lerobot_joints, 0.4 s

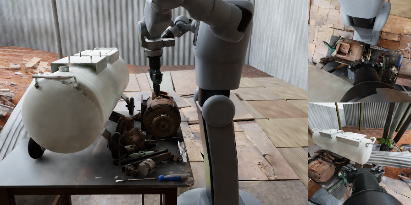R joints -142 48 112 122 54 -32 -49, 304 -462 343, 76 30 -58, 37 -93 1, 102. L joints 134 50 -92 -128 -16 7 64, 269 60 230, -8 -13 -99, -26 96 -11, 11. Camera 327 1257 572, -4 -95 -30, -100 4 0
{"right_j1.pos": -142.4, "right_j2.pos": 47.5, "right_j3.pos": 111.9, "right_j4.pos": 121.5, "right_j5.pos": 54.5, "right_j6.pos": -32.2, "right_j7.pos": -48.9, "right_grip.pos": 100, "left_j1.pos": 134.3, "left_j2.pos": 49.6, "left_j3.pos": -92.5, "left_j4.pos": -127.7, "left_j5.pos": -16.0, "left_j6.pos": 6.7, "left_j7.pos": 63.8, "left_grip.pos": 11}

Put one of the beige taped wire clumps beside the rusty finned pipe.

{"right_j1.pos": -142.4, "right_j2.pos": 47.5, "right_j3.pos": 111.9, "right_j4.pos": 121.5, "right_j5.pos": 54.5, "right_j6.pos": -32.2, "right_j7.pos": -48.9, "right_grip.pos": 100, "left_j1.pos": 133.5, "left_j2.pos": 39.5, "left_j3.pos": -87.6, "left_j4.pos": -131.0, "left_j5.pos": -10.1, "left_j6.pos": 0.9, "left_j7.pos": 64.2, "left_grip.pos": 0}
